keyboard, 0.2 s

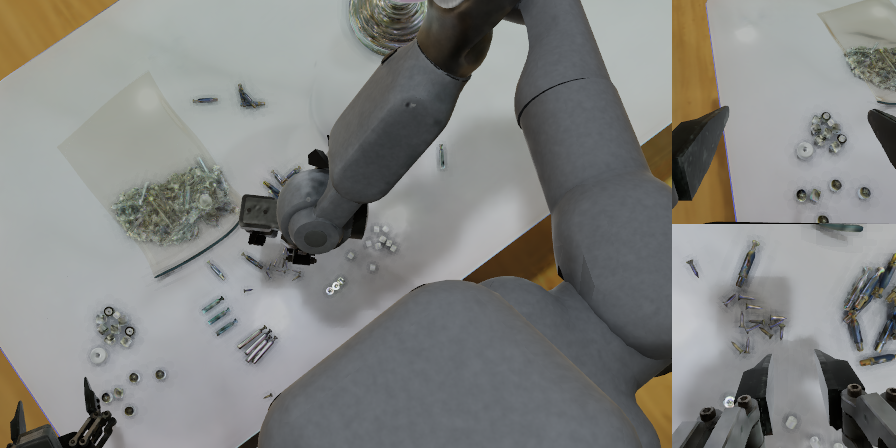R -56 1363 195, -11 99 2, 8 -1 100, 30. L -370 1225 -25, -28 57 77, 94 -1 34, 88. Camera 1420, 0 99 16, 100 0 0

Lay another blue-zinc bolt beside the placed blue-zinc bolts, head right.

R> d24 w16 e7 l2
